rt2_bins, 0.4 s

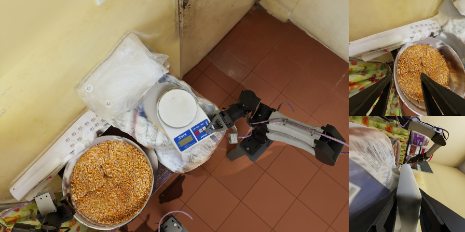R 168 -119 230, 22 97 -5, -19 10 98, 34. L 360 435 239, 53 -36 -77, -40 -90 14, 54. Camera 91 108 1303, 18 -16 -97, -70 -71 -2

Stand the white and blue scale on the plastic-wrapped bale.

0 127 129 129 129 125 131 75 128 128 128 128 128 128 101
